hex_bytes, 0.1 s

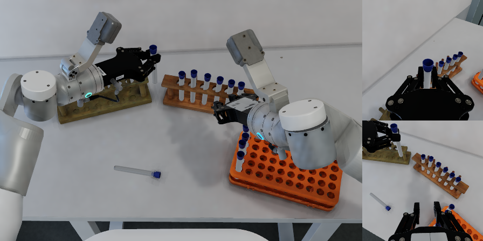R 66 638 470, -34 64 69, 89 0 45, 25. L -76 652 606, 75 26 61, 63 0 -78, 12. Camera 878, -2 83 56, 100 3 0

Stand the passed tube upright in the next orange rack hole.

8AF7EC7E2803818823A6880D8CA8387A581C826FFF
